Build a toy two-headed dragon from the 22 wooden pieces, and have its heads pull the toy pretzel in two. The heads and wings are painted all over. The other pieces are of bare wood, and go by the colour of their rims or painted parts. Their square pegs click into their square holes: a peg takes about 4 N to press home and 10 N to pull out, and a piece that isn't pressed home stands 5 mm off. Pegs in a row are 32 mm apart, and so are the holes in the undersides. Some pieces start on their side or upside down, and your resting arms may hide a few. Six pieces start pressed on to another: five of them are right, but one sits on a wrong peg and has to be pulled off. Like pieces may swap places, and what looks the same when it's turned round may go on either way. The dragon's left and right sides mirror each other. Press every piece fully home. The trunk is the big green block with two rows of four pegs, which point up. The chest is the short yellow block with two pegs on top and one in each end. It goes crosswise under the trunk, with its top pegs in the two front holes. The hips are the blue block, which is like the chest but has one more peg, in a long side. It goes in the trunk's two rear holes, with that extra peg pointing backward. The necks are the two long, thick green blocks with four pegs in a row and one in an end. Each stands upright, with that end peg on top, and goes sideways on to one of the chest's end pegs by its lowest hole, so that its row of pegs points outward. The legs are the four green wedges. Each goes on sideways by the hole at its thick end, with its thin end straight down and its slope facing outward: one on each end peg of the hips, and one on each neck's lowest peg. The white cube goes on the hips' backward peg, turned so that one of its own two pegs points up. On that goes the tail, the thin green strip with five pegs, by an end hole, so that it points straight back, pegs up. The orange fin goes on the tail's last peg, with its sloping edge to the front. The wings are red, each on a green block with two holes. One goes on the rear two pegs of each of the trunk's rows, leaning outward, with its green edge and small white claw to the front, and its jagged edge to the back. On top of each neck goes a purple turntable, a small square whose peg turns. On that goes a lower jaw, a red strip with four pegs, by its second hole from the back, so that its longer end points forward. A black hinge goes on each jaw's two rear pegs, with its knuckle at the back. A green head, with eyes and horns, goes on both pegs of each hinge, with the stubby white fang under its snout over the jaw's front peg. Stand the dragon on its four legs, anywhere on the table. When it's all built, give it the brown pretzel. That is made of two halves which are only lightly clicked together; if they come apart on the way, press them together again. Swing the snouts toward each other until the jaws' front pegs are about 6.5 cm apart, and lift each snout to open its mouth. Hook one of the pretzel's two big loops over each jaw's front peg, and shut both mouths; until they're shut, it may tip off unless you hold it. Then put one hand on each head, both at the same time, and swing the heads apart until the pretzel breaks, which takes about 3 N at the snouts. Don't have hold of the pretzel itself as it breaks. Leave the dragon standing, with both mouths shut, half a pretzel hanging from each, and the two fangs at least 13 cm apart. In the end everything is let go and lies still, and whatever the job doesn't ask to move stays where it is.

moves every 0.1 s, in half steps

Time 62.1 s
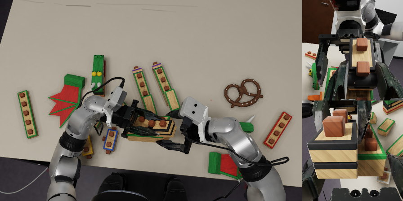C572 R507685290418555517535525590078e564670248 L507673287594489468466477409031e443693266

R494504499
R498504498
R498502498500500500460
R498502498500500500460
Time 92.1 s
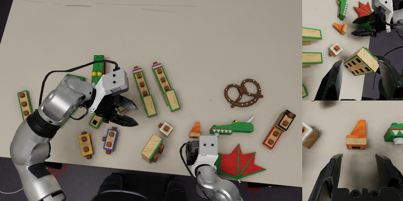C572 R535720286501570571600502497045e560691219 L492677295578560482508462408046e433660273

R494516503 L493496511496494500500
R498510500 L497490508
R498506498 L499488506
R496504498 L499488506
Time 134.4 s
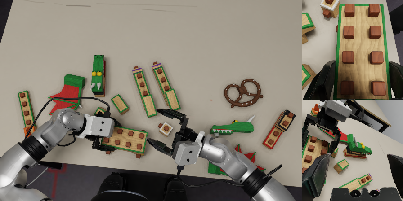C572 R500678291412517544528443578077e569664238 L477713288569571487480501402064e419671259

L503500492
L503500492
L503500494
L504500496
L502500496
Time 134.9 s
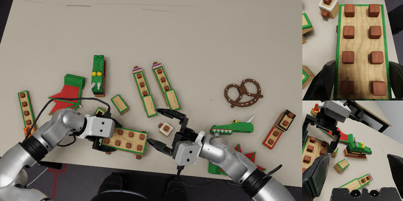C572 R500678291412517544527443578077e569664238 L477713287569571486479501402064e419671259

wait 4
L498502498
L496502498498498498490
L498506498
L498508500
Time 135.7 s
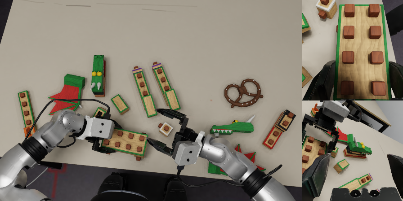C572 R500678291412517544527443578077e569664238 L477713286570570485478500402064e419671258

L498508504
L498506504
L500504504
L500504502
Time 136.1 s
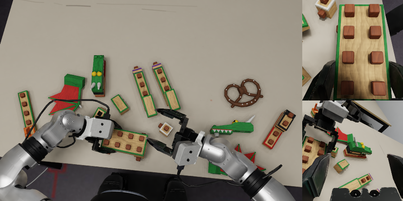C572 R500678291412517544527443578077e569664238 L477714286570570484479499402064e419672258

L500506502
L498508502
L498508502
L498508502
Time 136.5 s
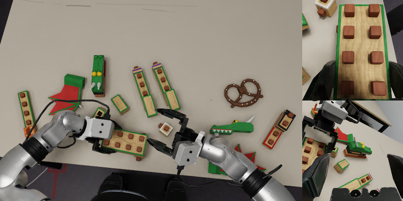C572 R500678291412517544527443578077e569664238 L477715286570570484479499402064e419672258

L500508502
L500508502
L498508500
L498508500
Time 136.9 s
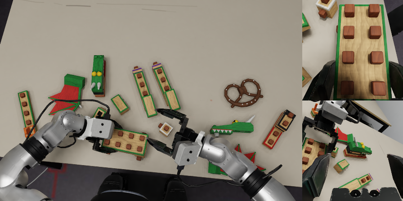C572 R500678291412517544527443578077e569664238 L477715287570569485479500402064e419672258

L498508500
L498508500
L498508498
L498506498
L498506498
L498508498
L498502498
L498498498
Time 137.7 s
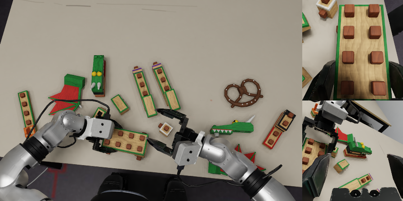C572 R500678291412517544527443578077e569664238 L477715287571569485479501402064e419672258

L496494498
L496490498498498502490
L496492500
L500494500
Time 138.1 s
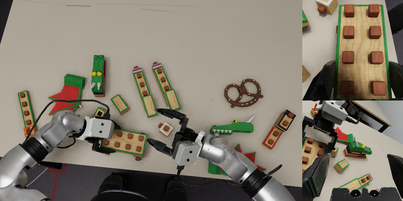C572 R500678291412517544527443578077e569664238 L476715286569571485480499402064e419672258

L502494502
L502494504
L502496502
L502496502
L502498502
L502502502
L500502502
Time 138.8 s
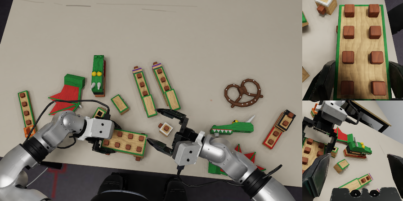C572 R500678291412517544527443578077e569664238 L477716286569570485480498402064e419672258

L496500502
L498496500
L502496498
L504496502
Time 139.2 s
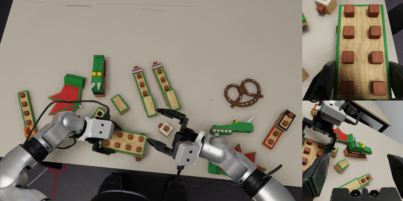C572 R500678291412517544527443578077e569664238 L477716286570570485480499402064e419673258

L506496503
L503496506
L499496508
L497498506
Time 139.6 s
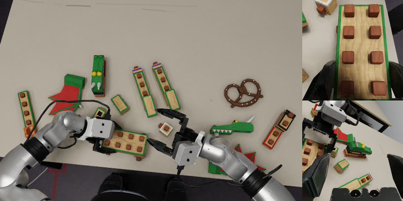C572 R500678291412517544527443578077e569664238 L477716286570570484480498402064e419673258

L498498502
hold
hold
hold
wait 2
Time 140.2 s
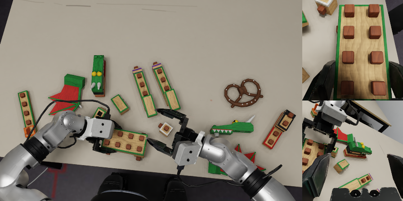C572 R500678291412517544527443578077e569664238 L477716287570570485480499402064e419673258

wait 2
L496508498498500504490
L494518497497500506490
L489528493495498509490
L487534493493496509490
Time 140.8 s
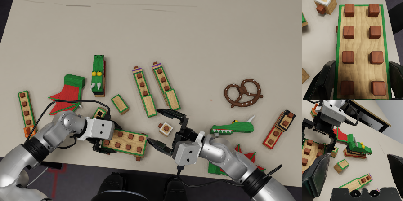C572 R500678291412517544527443578077e569664238 L477717286569571485479500402064e419673258

L487532493493496509490
L487530491491496509490
L485528492491496511490
L487528491491496511490
L487528493491496509490
L494512497496498504490
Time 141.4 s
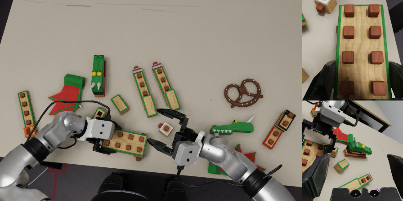C572 R500678291412517544527443578077e569664238 L477717286569570485479500402064e419673258

L502498502500500498490
hold
hold
L498504500
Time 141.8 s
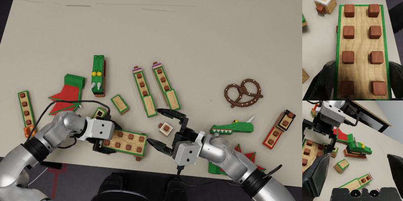C572 R500678291412517544527443578077e569664238 L477717286569570485478500402064e419673258

L498506500
L498506498
L498506498
L500506500
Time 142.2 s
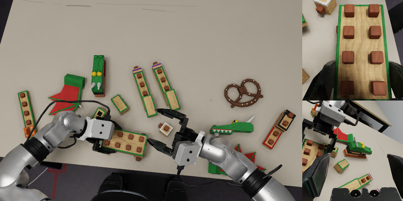C572 R500678291412517544527443578077e569664238 L477717286570570485478500402064e419673258

L498508500
L494512497494496505490
L489516495493494509490
L485528492491494511490
L481538490488494515490
L481536490489494513490
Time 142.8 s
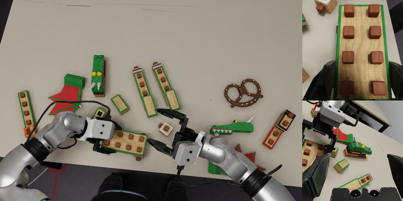C572 R500678291412517544527443578077e569664238 L477717286569571485479500402064e419673258

L481534490489494513490
L481534490489494513490
L481534488489496513490
L481534488489496513490
L491516495494498505490
L502498502500498498490
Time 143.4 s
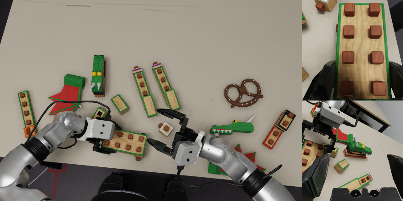C572 R500678291412517544527443578077e569664238 L476718287569571485479500402063e419673258

L504498500
hold
hold
hold
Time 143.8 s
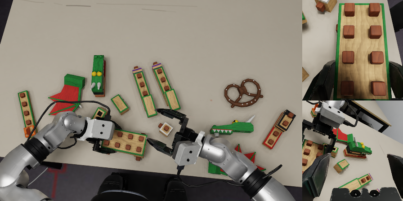C572 R500678291412517544527443578077e569664238 L476718287569571485479500402063e419673258

L500502498496500500515
L500502498496500500515
L500502498498500500513
hold
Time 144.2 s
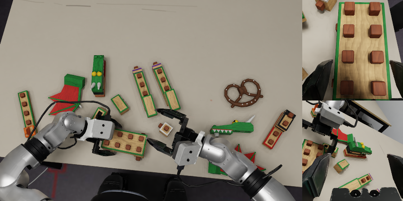C572 R500678291412517544527443578077e569664238 L476718286569571485480499402077e419673258

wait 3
L496494502
L492490503
L481478506
L469466511
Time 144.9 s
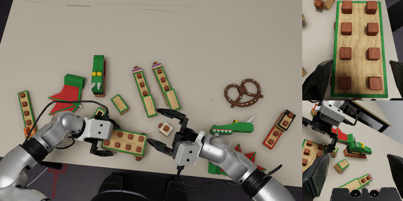C572 R500678291412517544527443578077e569664238 L474717286568571484479498402077e418672257

R500502498498498502500 L467460516502492500500
R500502498496496502500 L472460517502488498500
R500504496492494505500 L476462519500480498500
R498506496489492507500 L480464520500474498500
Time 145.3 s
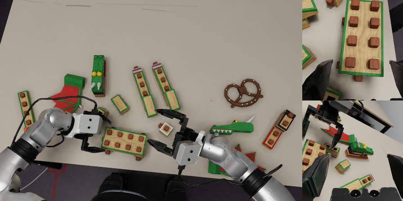C572 R500678291410517541526444579077e569665238 L469711289570571490488498401077e416668255

R495506492483490514500 L479464526500464500500
R495510490479486514500 L479464530500456500500
R494514485470480521500 L472466539498446502485
R492516481463474526500 L467466546496438502485
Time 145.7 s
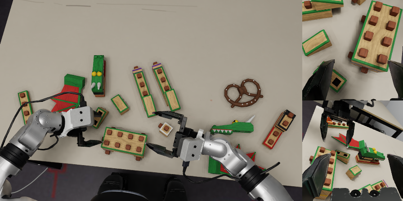C572 R499680288405514530521457588077e568668240 L465706294569572508515497401068e414663251

R489518477455468531500 L461486544494442503477
R491518475451466533500 L458504539494450501485
R491520477451466533500 L461528526500452500489
R493518477453466531500 L460544520504446500500
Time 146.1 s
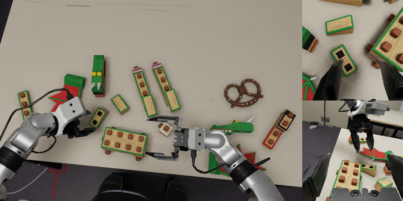C572 R497683284401502510509482598077e565675243 L459707299564573524542494409048e413661249

R494514481461472526500 L471544509510444499500
R496514484466476522500 L485540506516444496500
R497512488474482519500 L490534503516446496500
R497510490476484517500 L496528502516448496500
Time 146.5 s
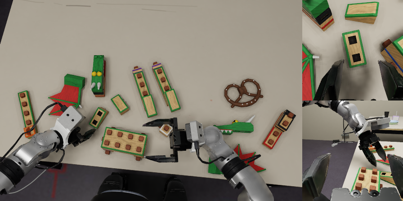C572 R495685282401489495495502600077e561680246 L455716300551571548569499428047e412661244

R499508490479488512500 L496526504514454497500
R497506490483488510500 L496528504512460497500
R497504494489492507500 L503522508508476497500
R498502496492496505500 L503516510504490500500
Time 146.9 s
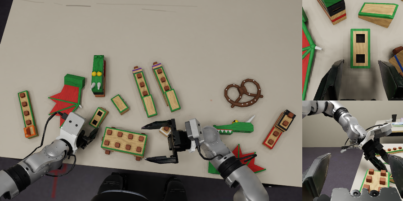C572 R495687280402482490488510599077e560682247 L455720301539566564585502447047e411664244

L501510506
L496506502
L494504501
hold
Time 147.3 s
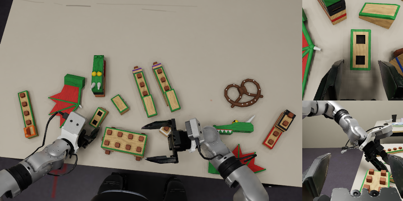C572 R495687280402482490488511599077e559683247 L455721302539566565585501448047e412666245

hold
hold
hold
hold
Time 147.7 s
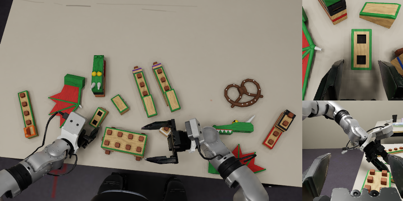C572 R495687280402481490488512599077e559683247 L455721302539566565585502448047e412666245

hold
L507510505
L511518513498500502500
L509516513
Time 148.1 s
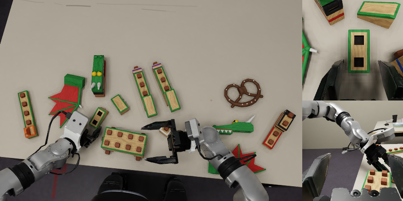C572 R495687280402481490488512599077e559683247 L457723303539566564585502447047e412668246

L503514514
L503512512
L505512513
L503508512
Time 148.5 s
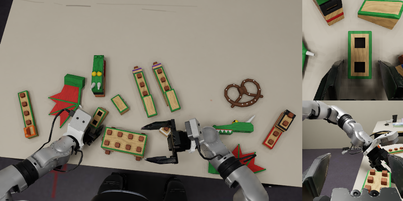C572 R495687280402481490488512599077e559683247 L458726305538567564585502447047e413671248

L503506512
L505506512
L505506512
L503504510
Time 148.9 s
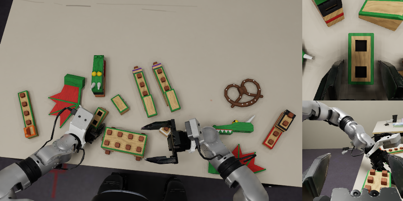C572 R495687280402481490488512599077e559683247 L458728306538567564585502447047e414673249

L503502508
L503498506
L502496504
L502496504502500498460
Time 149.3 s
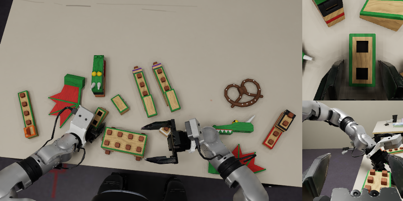C572 R495687280402481490488512599077e559683247 L458728307537567564585503448047e414674249

L502496502500500498460
L502496504502500498467
L502496502500500500470
L502496502500500500470
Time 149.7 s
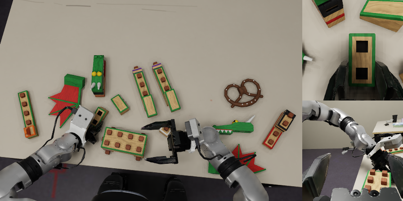C572 R495687280402481490488512599077e559683247 L458728307538567564585503448031e414674249

L502498500500500500470
hold
hold
hold
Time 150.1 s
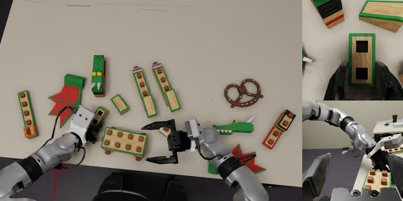C572 R495687280402481490488512599077e559683247 L459728307538567564585503447031e414674249

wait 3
L498494500
L498486500
L500470500
L502454502500500498490
R500498504498500502500 L511438505499508490490
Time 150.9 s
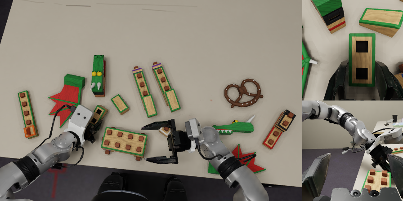C572 R495687280402481490488512599077e559683247 L459722307538566564585503447031e413670249

R501498506496500502500 L517430506498516482490
R500496514491500507490 L532414503497530470490
R498494522489502507490 L542400498496540460490
R493488529485500510479 L552384482492550459490
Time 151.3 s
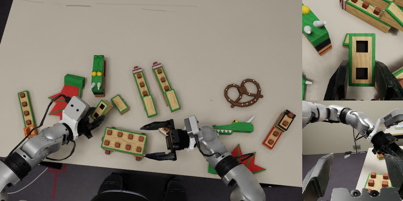C572 R494686282403476490486517598065e558684248 L465707307561559553572487432031e413664248

R489484533483500510485 L557376468490554461490
R486478538477500514485 L558378443486558467490
R486476542473498515492 L557386428483560472490
R489474543472498519495 L540406419486560477490
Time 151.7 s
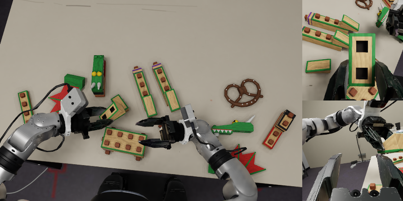C572 R491682287406467492482529594047e554685252 L475686297585547523539471413031e413660249

R493476543470496519500 L526422421488558481490
R491482529479498514500 L509454451493536489490
R490486517491500507500 L500476482498516496490
R493492507 L498494498
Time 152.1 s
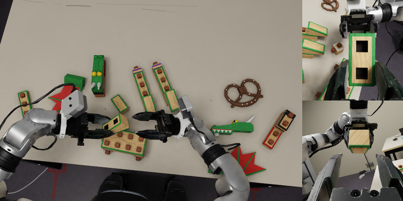C572 R489680291409459495478538590046e550686255 L478679289591542502518464408031e414658250

R497494506 L498496504
R498494504 L498496504
R498494504 L498496504
R498494504 L498496504
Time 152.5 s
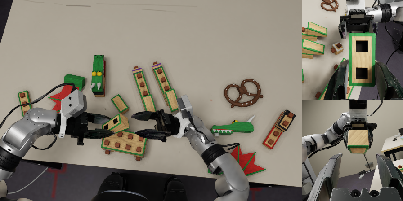C572 R489680291409459495478538590046e550686255 L478679289591541502518464408031e414659250

R498494502 L498496504
R500496502
hold
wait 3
R488494501500504498500
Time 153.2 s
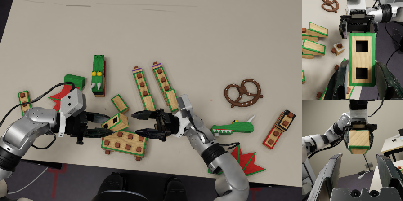C572 R488679292409459496479537590046e550686255 L477678289591541502518464408031e414659250

R476490501
R476488499500504500500
R478490498
R480492498
